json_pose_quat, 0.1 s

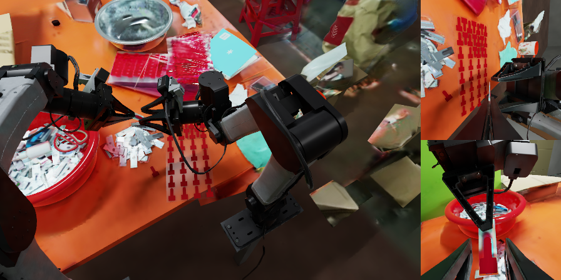R 320 -69 178, 45 89 -7, 89 -46 -7, 38. L 334 -34 191, -8 -75 -66, -24 -63 74, 2. Camera -117 -1 706, 47 -27 -84, -49 -87 1
{"right": {"position": [0.320, -0.069, 0.178], "rotation": [0.378, -0.635, -0.360, -0.570], "gripper": 0.038}, "left": {"position": [0.334, -0.034, 0.191], "rotation": [0.413, 0.901, -0.129, 0.015], "gripper": 0.002}}

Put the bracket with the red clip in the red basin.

{"right": {"position": [0.306, -0.096, 0.181], "rotation": [0.374, -0.643, -0.358, -0.565], "gripper": 0.047}, "left": {"position": [0.334, -0.030, 0.197], "rotation": [0.419, 0.899, -0.130, 0.014], "gripper": 0.000}}
